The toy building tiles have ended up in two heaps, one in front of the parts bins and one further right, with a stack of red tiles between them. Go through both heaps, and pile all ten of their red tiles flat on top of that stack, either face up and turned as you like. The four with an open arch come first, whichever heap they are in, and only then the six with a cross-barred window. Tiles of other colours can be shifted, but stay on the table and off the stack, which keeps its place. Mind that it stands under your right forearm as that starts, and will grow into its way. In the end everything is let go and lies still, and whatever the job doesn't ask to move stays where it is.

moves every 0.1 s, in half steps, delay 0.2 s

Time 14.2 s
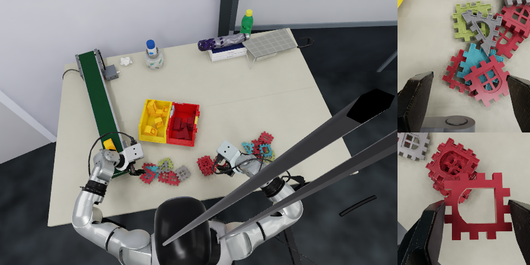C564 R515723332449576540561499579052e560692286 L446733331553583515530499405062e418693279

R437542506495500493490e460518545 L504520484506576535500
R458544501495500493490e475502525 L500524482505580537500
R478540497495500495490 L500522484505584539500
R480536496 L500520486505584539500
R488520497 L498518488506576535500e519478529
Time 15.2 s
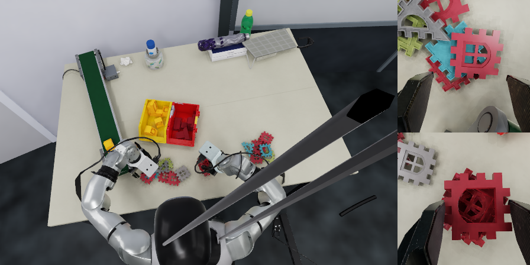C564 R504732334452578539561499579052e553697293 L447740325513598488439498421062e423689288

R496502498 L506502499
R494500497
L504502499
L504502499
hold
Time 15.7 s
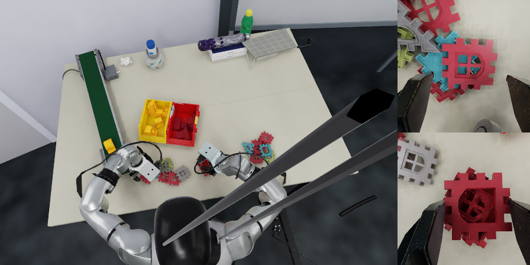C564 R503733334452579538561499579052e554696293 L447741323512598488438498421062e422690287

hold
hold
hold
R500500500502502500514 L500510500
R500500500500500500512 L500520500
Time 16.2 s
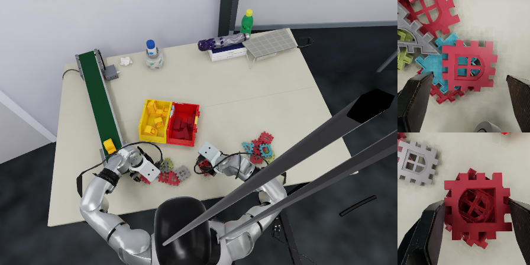C564 R503732334451579538561499579052e554696293 L448741323512598488438498422062e423690287

R506480501500500500509 L500526500
R514464504 L498524502500498500500
R561468516497514506500 L498520502e503496504
R600482525497526512500 L496520500e503492504
R632498539498542516500 L496514498
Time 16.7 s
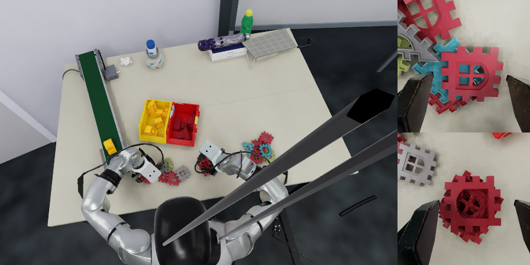C564 R506728334451578538561500579062e556693291 L448745323513598488438499422062e423691287

R633504547501546522500 L496508498
R639512552503550525500
R642516554503552523500
R646518555503552521500
R651524551499552520500 L496498500
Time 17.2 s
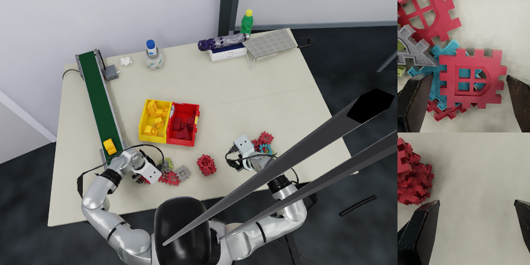C564 R536733341456574550584514553062e563690281 L448747323513598488438499422062e423690287

R636530537498546516500
R618536525495538511500
R587532513495522505500 Le501486504
R566532506496512500500 Le501486504
R543526495494504497500
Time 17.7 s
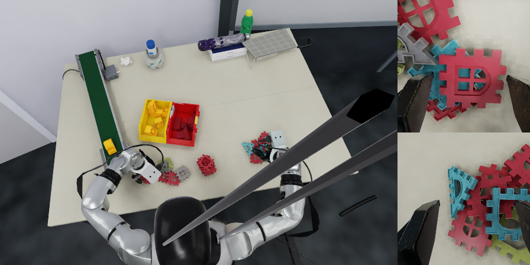C564 R560736351463568564593526526062e562692283 L448747323513598488438499422062e423690287

R523518493497502496500 L500504498
R511510491
R505506495
R504502497
R506500497
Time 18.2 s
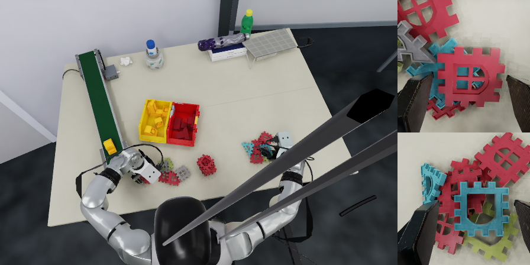C564 R565740351465569563594525524062e560694286 L447747323513598488438498421062e423689288

R506500497
hold
hold
hold
hold
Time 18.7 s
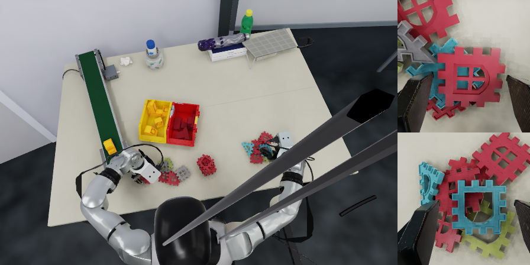C564 R566740350466570563594524524062e560694286 L447747323513598488438498421062e423689288

hold
R498510502498498502500 L500500500500500500466
R496520503 L500500500500500500466
R498526502 L499482494500500500477
R498530498 L500464488500500500478
R498524498 L506466448500500500478
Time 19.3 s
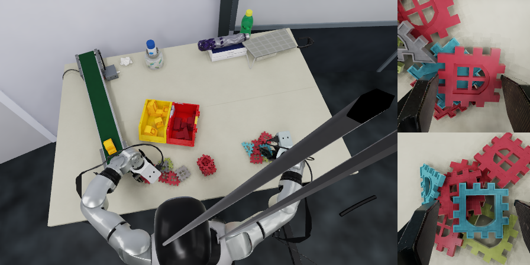C564 R565741351465569563594526524062e559694287 L447746323513598488438499421052e422688286

R498524498 L515478413
R498518498 L516510419
R499514496 L519536446
R498508498 L511546477
R498506498 L499540492
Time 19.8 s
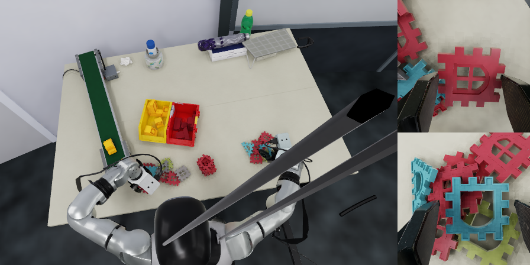C564 R565744351465569563594526524062e558696288 L449744311514598488439499421052e417684280

R498508498 L498524498
R496506498 L496512500
R498504500 L496504498
L499504496
L499504496
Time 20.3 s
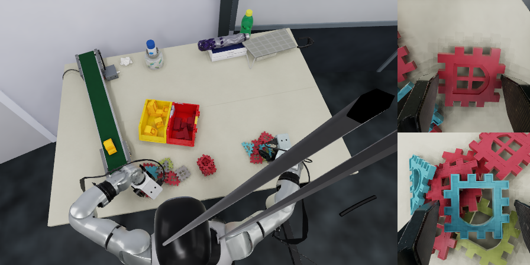C564 R565745351465570563594526524062e558696288 L450748310514598488438499421052e417686280

L496504498
L498504498
hold
hold
hold
